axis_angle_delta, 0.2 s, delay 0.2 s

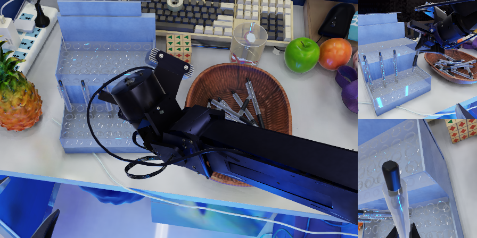R 418 31 150, 78 21 -59, -11 -88 -47, 9. L 216 185 185, 83 -55 -2, -55 -83 -1, 88. Camera -3 -1 724, 55 -5 -83, -4 -100 4

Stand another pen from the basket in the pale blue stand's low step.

right position: 1.3 1.1 -0.1; rotation: -0.69 -0.57 0.44 20.3; gripper: 0.0
left position: 0.0 0.0 0.0
